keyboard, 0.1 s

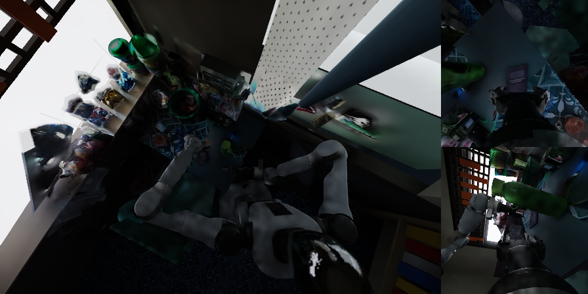R 22 1064 48, -98 13 15, 16 96 21, 49. L -148 1141 161, 3 100 1, -94 3 -34, 102. Camera 1192, 0 98 17, 100 0 0

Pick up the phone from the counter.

R> x1 L> d2 f6 w1 e1
